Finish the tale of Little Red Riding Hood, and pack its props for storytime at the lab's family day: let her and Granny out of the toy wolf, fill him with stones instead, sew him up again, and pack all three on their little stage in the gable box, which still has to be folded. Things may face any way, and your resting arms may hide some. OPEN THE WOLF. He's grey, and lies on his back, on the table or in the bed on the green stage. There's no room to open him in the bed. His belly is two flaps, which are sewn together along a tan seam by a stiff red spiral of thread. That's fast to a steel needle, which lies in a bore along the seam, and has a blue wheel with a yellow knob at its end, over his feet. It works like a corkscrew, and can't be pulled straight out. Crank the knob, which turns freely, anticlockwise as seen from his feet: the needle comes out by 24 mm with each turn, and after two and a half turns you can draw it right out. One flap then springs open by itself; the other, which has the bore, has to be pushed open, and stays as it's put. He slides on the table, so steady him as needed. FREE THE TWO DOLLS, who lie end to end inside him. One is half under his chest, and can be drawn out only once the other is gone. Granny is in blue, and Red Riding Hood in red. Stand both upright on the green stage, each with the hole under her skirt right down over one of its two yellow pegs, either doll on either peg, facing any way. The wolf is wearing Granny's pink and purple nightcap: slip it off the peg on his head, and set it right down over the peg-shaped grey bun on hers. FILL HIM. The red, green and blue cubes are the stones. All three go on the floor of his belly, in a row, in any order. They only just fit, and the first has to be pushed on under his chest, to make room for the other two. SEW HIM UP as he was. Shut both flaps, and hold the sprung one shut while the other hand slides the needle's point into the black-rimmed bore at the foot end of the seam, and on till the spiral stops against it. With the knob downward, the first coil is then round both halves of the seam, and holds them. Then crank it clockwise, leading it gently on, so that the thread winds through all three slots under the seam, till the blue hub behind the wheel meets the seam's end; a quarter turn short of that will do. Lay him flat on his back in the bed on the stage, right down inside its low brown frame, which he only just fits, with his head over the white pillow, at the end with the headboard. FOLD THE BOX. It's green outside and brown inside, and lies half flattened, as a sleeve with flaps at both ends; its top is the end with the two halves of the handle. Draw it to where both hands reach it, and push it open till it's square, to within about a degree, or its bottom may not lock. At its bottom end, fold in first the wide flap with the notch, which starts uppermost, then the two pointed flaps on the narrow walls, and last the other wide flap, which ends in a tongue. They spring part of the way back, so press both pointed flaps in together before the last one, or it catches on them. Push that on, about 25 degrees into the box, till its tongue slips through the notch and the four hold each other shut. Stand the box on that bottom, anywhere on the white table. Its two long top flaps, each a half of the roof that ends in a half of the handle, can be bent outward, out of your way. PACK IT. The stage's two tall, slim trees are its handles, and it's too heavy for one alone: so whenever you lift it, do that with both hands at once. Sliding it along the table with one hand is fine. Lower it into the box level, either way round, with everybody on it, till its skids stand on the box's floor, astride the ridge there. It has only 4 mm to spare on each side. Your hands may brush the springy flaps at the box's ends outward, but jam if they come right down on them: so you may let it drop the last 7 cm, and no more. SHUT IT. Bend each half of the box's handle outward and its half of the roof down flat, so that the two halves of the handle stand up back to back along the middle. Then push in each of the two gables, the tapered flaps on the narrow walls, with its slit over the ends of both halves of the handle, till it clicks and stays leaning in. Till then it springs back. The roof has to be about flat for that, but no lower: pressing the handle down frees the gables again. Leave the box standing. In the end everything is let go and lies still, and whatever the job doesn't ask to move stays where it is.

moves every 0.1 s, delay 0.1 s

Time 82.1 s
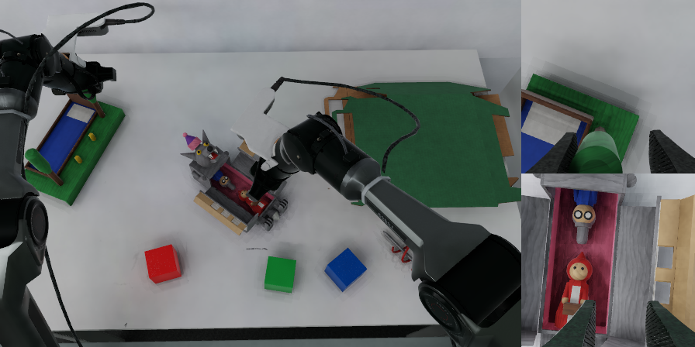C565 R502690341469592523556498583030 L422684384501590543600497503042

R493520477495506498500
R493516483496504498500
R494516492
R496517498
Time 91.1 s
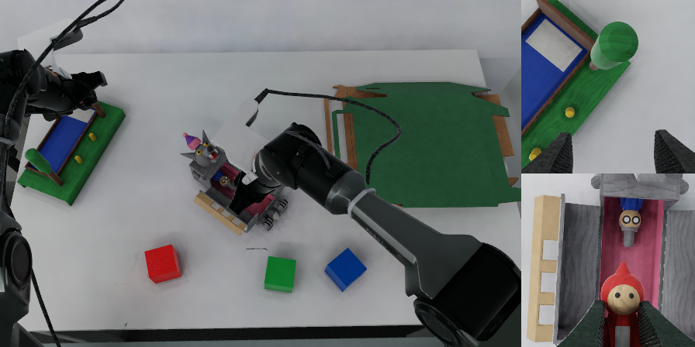C565 R495687332470593520556500583021 L423676369503592540592482534047

R481515458499485499490 L502512485496486492500
R481515460500485499490 L502513485496486492500
R485512470500489499490 L502511489497489494500
R485512469500489500490 L502512488497489493500
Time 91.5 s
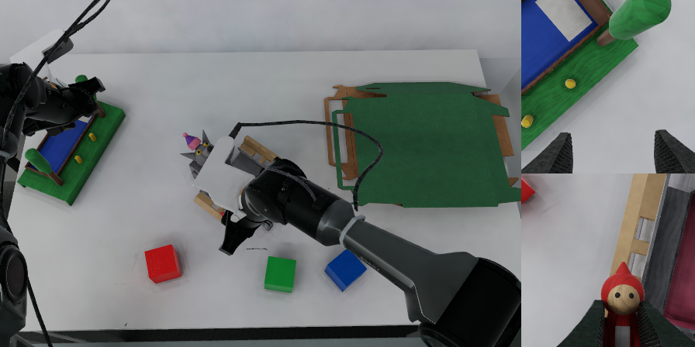C565 R490691319469594514541500591021 L424678364505592539584476548047

R484513466499488500490 L502512487496488493500
R482515461499486500490 L502514485496487492500
R485513468499489499490 L502513488496489493500
R485513468500488499490 L502513488496489493500
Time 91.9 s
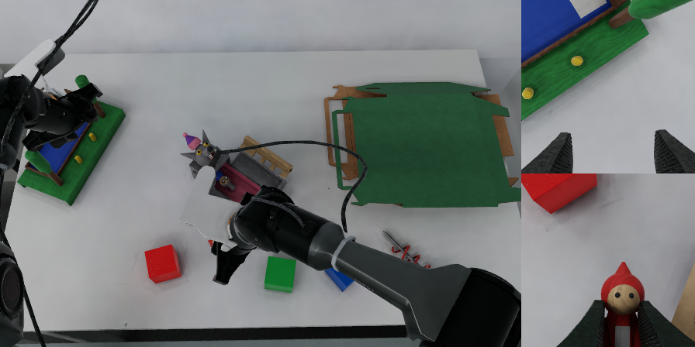C565 R485695308467594509528500596021 L425679359506592538576471559047

R484513465500487499490 L502514487495488493500
R483515460500486499490 L502515485495486492500
R487513468499489499490 L502514488495489494500
R487516469499489499490 L502515486495488493500
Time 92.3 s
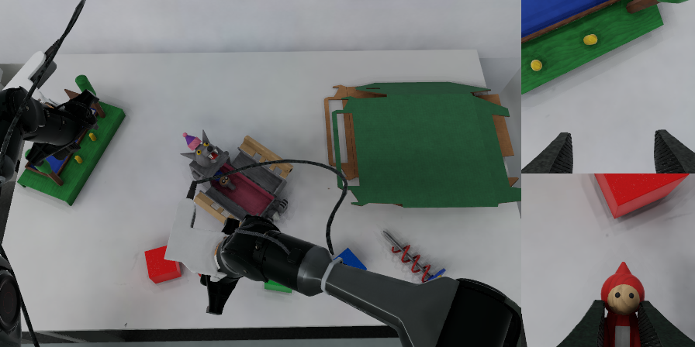C565 R480697298466594506514499599021 L425681355507592537565467568047

R486519467499488499490 L503516482495485491500
R487520469499489499490 L503517483494486491500
R492524478499493499490 L503518481494483490500
R495528488499496499490 L504519478493481489500
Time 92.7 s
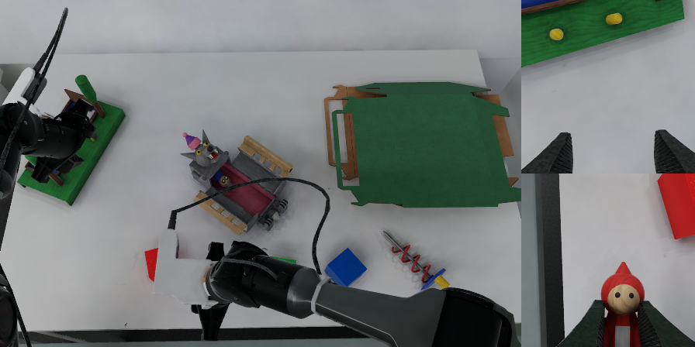C565 R476700288464593502502499600021 L426682350509592537552464578047

R497530495 L505520475493479487500
R498531496 L505521473492478486500
R499523496 L505521473492477486500
R500515496 L505521473492477486500
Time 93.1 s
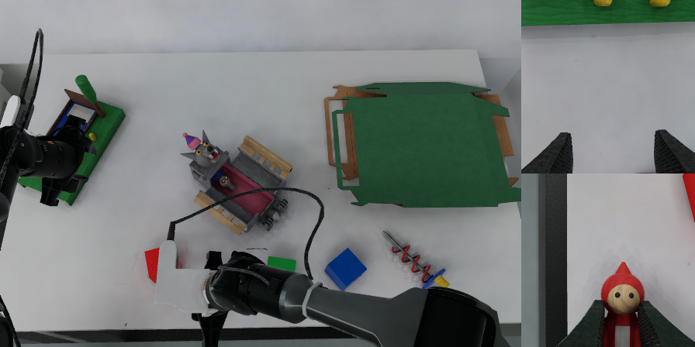C565 R475707287464593501500499600021 L427685342512592537528461588047

R500509496 L506522473491477486500
R500508496 L506522473491477486500
R500508496 L506522472491477486500
R500508496 L506522472490477486500
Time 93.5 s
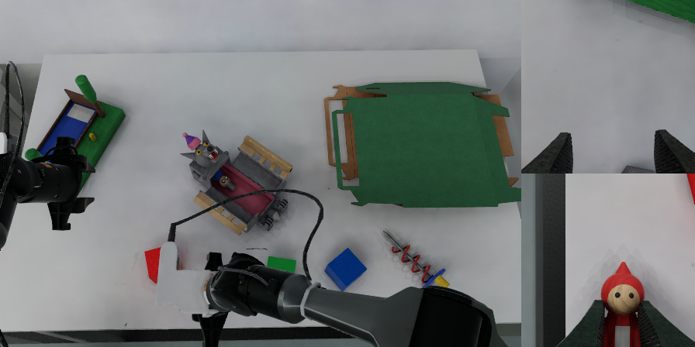C565 R475708287463593501500499600021 L428687334515592537500462593047

R500508496 L507522472490477486500
R500508496 L507522471490477485500
R500508496 L506520471491477486500
R500506497 L506518472492477486500
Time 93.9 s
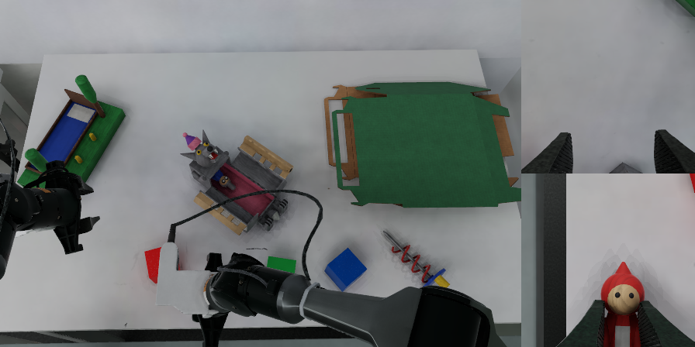C565 R475709287464593501500499600021 L429690326517591538472467590047

R500504498 L506516473493477486500
L506515474493477485500
L505515481492484489500
L505515483492486489500
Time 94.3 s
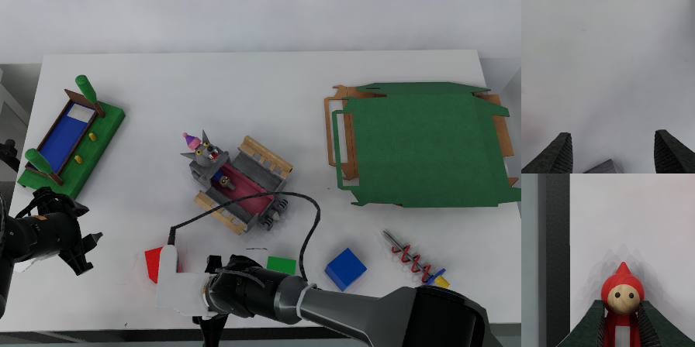C565 R475711286465594500500500600021 L430690318518588543447471580047

L504515483493486490500
L505516482493486489500
L505516487492490491500
L505515489492492492500
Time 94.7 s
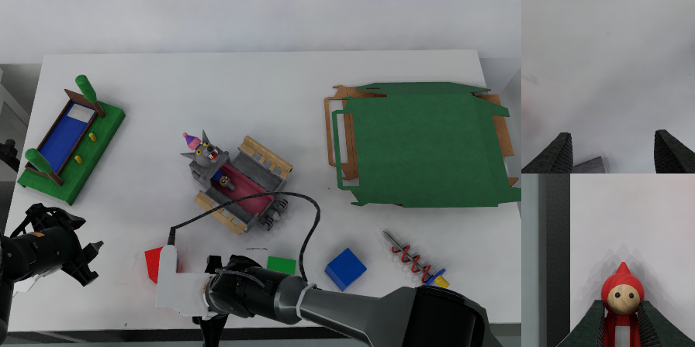C565 R475711286465594500500500600021 L430690314517587547435474571047

L504514489492492492500
L504515487492491491500
L504516487492491491500
L505516486492491490500
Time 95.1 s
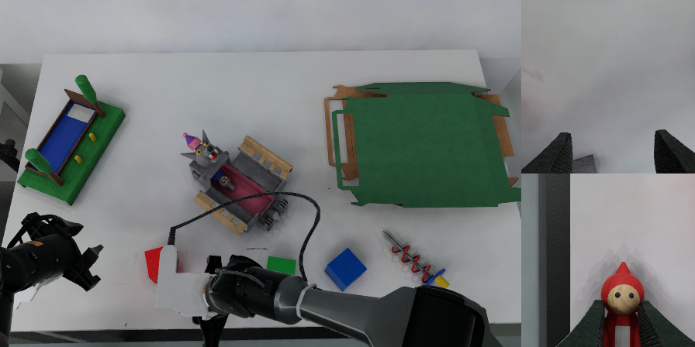C565 R475711286465594500499500600021 L429690311516586549428476565047

L506515489492493491500
L506515492491496493500
L506515494491498494500
L506515494491499494500
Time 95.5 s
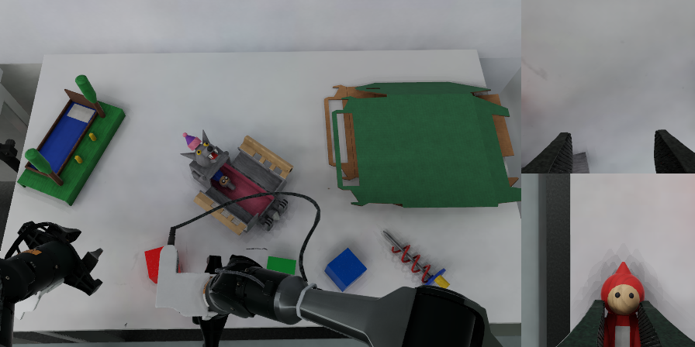C565 R475711286465594500499500600021 L429690310515584551423478560047

L505516494491500495500
L505516494491500495500
L506516494490500495500
L506515495491500495500
L505515495491500495500
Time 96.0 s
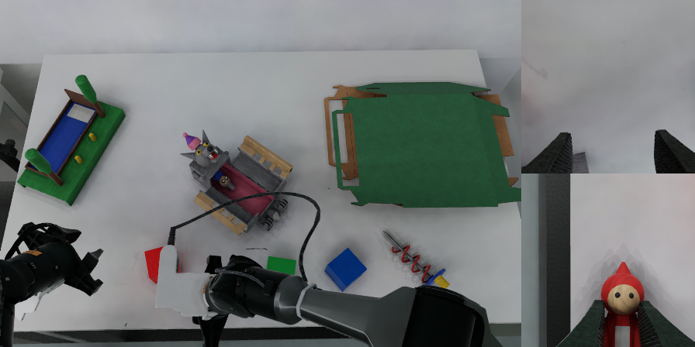C565 R475711286465594500499500600021 L429690310515584551423478559047

L505515495491500495500
L505515495491500495500
L505515495491500495500
L505515495491501495500
L505515495491501495500
L505513495492500495500
L505513496492500496500
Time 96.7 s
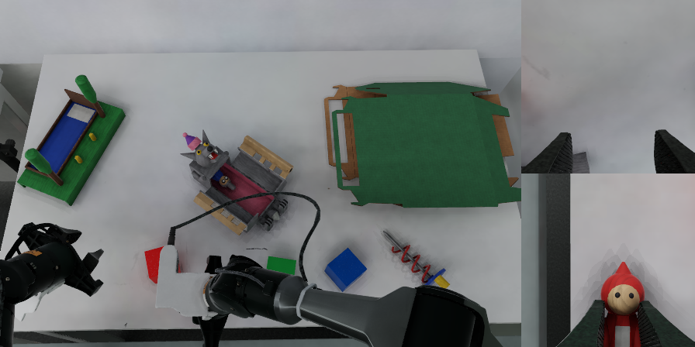C565 R475711286465594500499500600021 L430690309516585551423478560047

L505512496492500496500
L504512496492500496500
L504512496493500496500
L504512496493501496500
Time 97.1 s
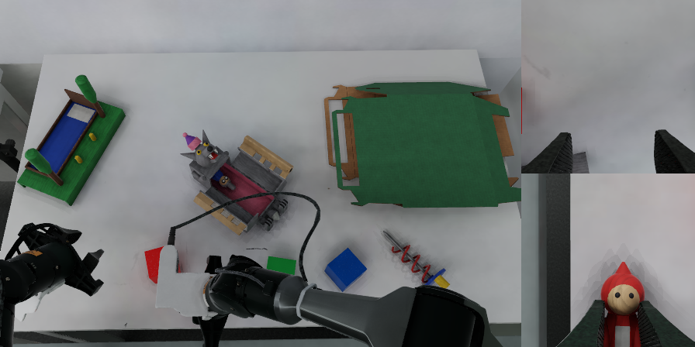C565 R475711286465594500499500600021 L430690309516585551422479559047

L504512496492501496500
L504512496492501496500
L504512496492500496500
L504512497493500496500
L504512497493500496500
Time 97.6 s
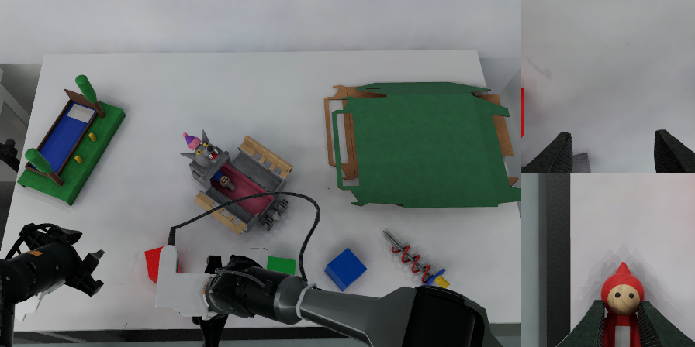C565 R475711286465594500499500600021 L430690309516585550422479560047

L504512497493500496500
R500499500500500500509 L516508490492508496500
L528505483492515495500
R500499500500500500518 L537506478491521495500
R500499500500500500518 L541507477491523495500
R505486500500500500509 L541511476491524495500
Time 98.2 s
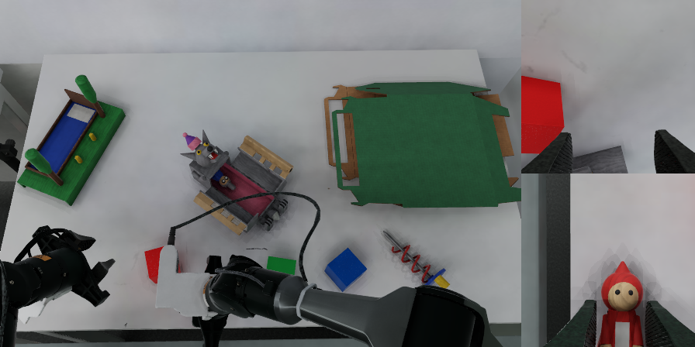C565 R475711286465594500499500600034 L437690305524586545432482571047

R510473500 L541515475491524496500
R513466512500504500483 L537517475491522496500
R515466524500508500483 L533517477491519496500
R514468533500512500492 L530517479491517497500
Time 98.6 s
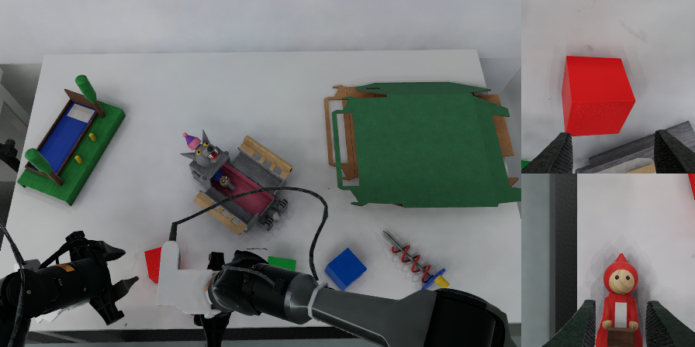C565 R477703287464593500501500600026 L448691300535586537452482586047

R515474538500513499500 L528516480492515497500
R515479541500514499500 L526516482493514498500
R515481543500515500500 L524515483493514499500
R513486533501512500500 L519513486493511499500
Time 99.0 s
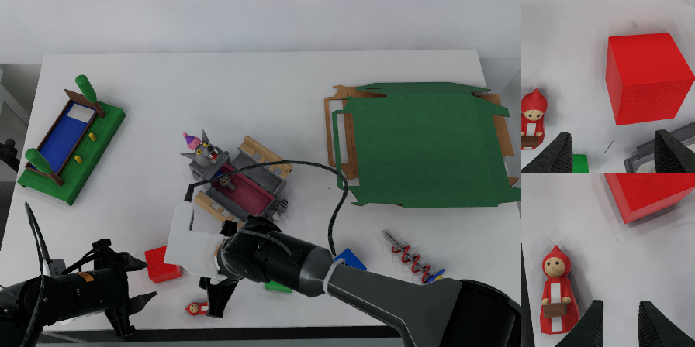C565 R481696299464593505515501599022 L456694295542586530468483593047

R513488533501512500500 L518516486493511500500
R513489536500513499500 L520519484492512500500
R515488543500515500500 L522521483492513501500
R513493535500512499500 L517518485492510501500
